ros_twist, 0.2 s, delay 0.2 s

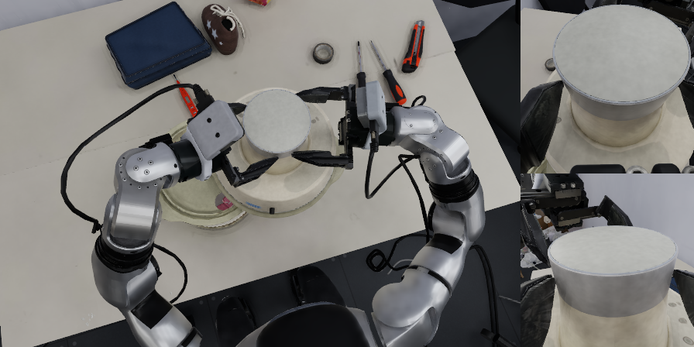R 307 -83 342, 33 94 3, 94 -33 0, 84. L 311 -19 346, 21 -88 -42, -98 -22 -2, 83. Camera 138 30 831, 24 -7 -97, -30 -95 0

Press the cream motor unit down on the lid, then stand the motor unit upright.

right_twist: {linear: {x: 0.027, y: 0.132, z: 0.002}, angular: {x: -0.02, y: -0.02, z: 0.14}}
right_gripper: {position: 0.073}
left_twist: {linear: {x: 0.020, y: 0.132, z: -0.001}, angular: {x: -0.01, y: 0.01, z: 0.14}}
left_gripper: {position: 0.073}
